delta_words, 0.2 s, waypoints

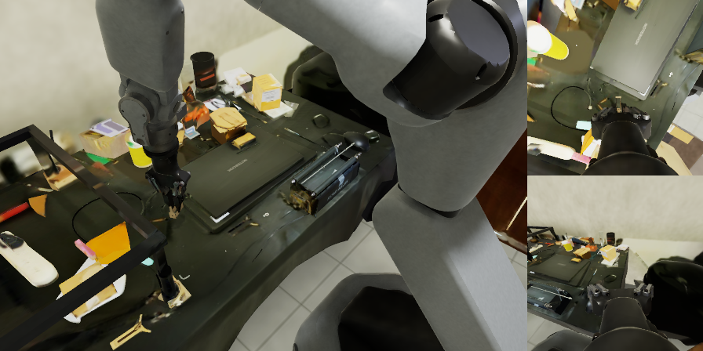R 324 540 973, -73 56 39, 48 1 88, 90. L -200 648 583, 0 100 0, 96 0 -29, 13. Camera 703, 0 68 73, 100 0 0

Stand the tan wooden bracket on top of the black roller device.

L up 4 near 2 tipaway 0 close 13
